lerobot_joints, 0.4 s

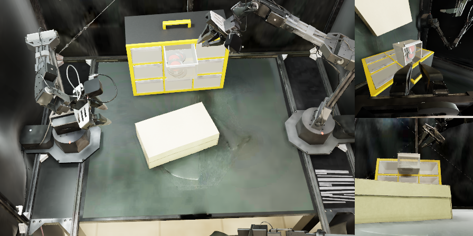R joints -29 -4 -9 23 63 -125, 168 -24 361, -2 71 -71, -3 71 71, 24. L joints -77 -51 42 47 97 -83, -58 303 268, 15 -69 -71, 97 23 -1, 61. Camera -747 101 1264, 56 -3 -83, -4 -100 0
{"right_j1.pos": -29.0, "right_j2.pos": -3.7, "right_j3.pos": -8.8, "right_j4.pos": 23.4, "right_j5.pos": 63.0, "right_j6.pos": -125.2, "right_grip.pos": 39, "left_j1.pos": -76.7, "left_j2.pos": -51.2, "left_j3.pos": 42.5, "left_j4.pos": 46.8, "left_j5.pos": 96.8, "left_j6.pos": -83.4, "left_grip.pos": 100}

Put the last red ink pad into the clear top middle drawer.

{"right_j1.pos": -29.7, "right_j2.pos": -8.1, "right_j3.pos": -3.3, "right_j4.pos": 23.0, "right_j5.pos": 58.0, "right_j6.pos": -122.2, "right_grip.pos": 39, "left_j1.pos": -76.7, "left_j2.pos": -51.2, "left_j3.pos": 42.5, "left_j4.pos": 46.8, "left_j5.pos": 96.8, "left_j6.pos": -83.4, "left_grip.pos": 100}
